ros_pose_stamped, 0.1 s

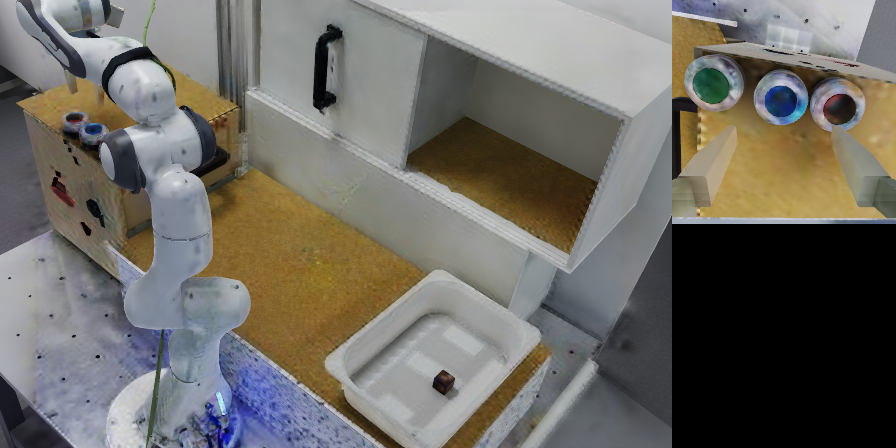R 156 552 340, 0 0 -100, -19 98 0, 79. Camera -619 -875 1287, 59 48 -65, 67 -74 7
pose: {position: {x: 0.1560, y: 0.5520, z: 0.3403}, orientation: {x: 0.096, y: -0.995, z: 0.000, w: 0.001}}
gripper: {position: 0.0788}

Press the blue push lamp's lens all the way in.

finished: true
